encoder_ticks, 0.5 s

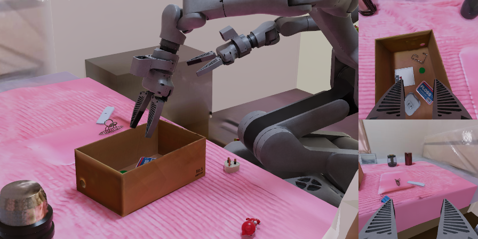R joints -127 3 9 -163 4 -17 5, 341 -272 162, 93 -3 -37, -2 -100 3, 119. L joints -56 43 116 -78 -159 31 59, 681 268 170, 37 12 -92, 31 -95 0, 74. Camera 1016 1764 833, -27 -88 -38, -96 29 0
605,2087,2148,198,2095,1853,2105,119,1410,2534,3368,1165,244,2402,2718,74

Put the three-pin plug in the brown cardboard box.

605,2087,2148,198,2095,1853,2105,119,1233,2630,3530,852,174,2177,2771,75
